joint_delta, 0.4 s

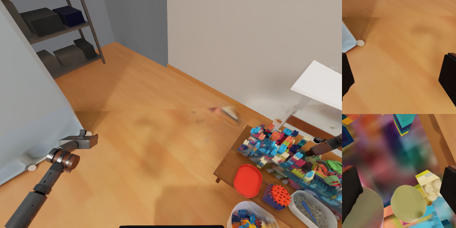R joints -100 42 126 -72 53 87 -45, 560 -736 494, 16 7 -99, 35 -94 -1, 71. L joints -81 -91 91 -101 15 45 -20, 661 458 488, 74 2 -67, 1 -100 -1, 72. Torso joints 310. Base. Camera 155 -1 1254, 66 0 -75, 0 -100 0

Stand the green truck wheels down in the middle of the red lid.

R500500507508494497518501 B500500500
